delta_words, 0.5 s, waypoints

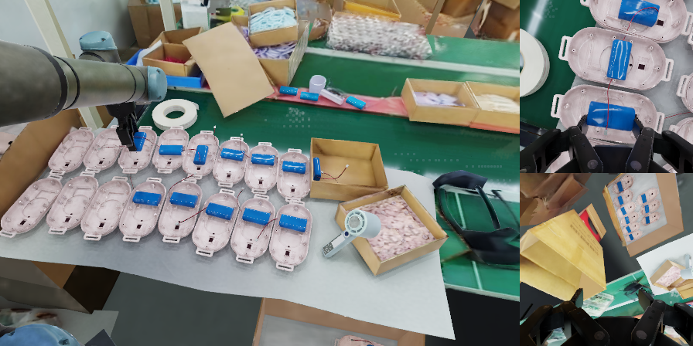R 417 322 -88, 35 87 34, -73 2 68, 87. L -378 697 738, 2 100 -5, 16 -6 -99, 71. Camera 749, 0 75 66, 100 -1 0

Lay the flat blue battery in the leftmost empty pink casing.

R open 1 L left 5 down 29 cw 1 close 12
